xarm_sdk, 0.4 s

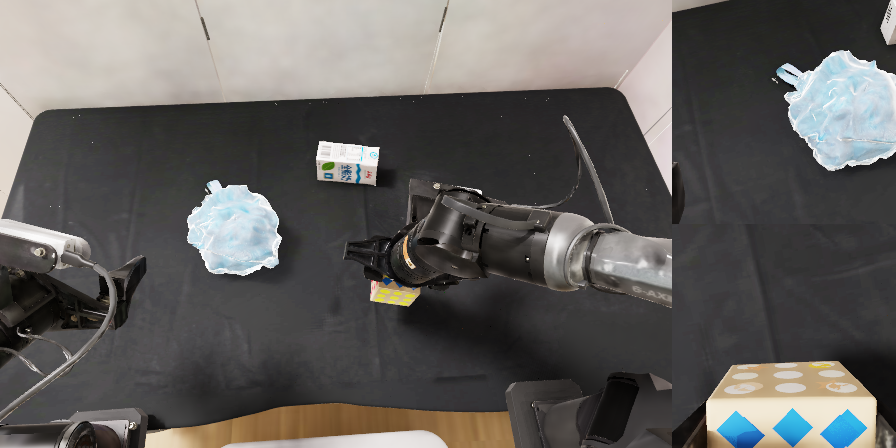R 208 -93 121, 23 8 -97, -18 -98 -13, 56. L 186 257 248, 76 -22 -61, -27 -96 1, 99. Camera -6 3 684, 45 -2 -89, -5 -100 0
right.set_servo_cartesian([207.9, -93.3, 121.1, -172.6, -12.1, -12.2])
right.set_gripper_position(477)
left.set_servo_cartesian([185.6, 256.6, 248.4, 179.0, -52.1, -14.8])
left.set_gripper_position(850)

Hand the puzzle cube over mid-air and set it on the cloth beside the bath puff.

right.set_servo_cartesian([247.8, -70.5, 159.3, -161.6, -9.9, -8.9])
right.set_gripper_position(131)
left.set_servo_cartesian([244.2, 217.5, 250.5, 178.0, -53.3, -27.9])
